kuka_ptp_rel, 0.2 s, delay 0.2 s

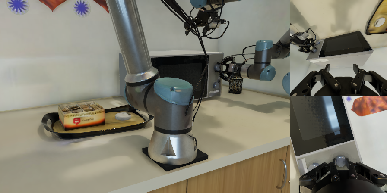R joints 91 -96 146 -50 -273 286, 468 -243 194, 100 7 -1, 2 -27 96, 40. L joints 6 -108 116 -118 -43 -64, 370 22 381, 75 -15 -64, 20 98 1, 87. Camera -603 833 372, 85 -47 -23, -49 -87 0

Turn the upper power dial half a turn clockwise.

R: PTP_REL {A1 -0.38, A2 -0.20, A3 0.04, A4 0.25, A5 -0.64, A6 16.57}
R: GRIP(41.1)
L: GRIP(87.3)
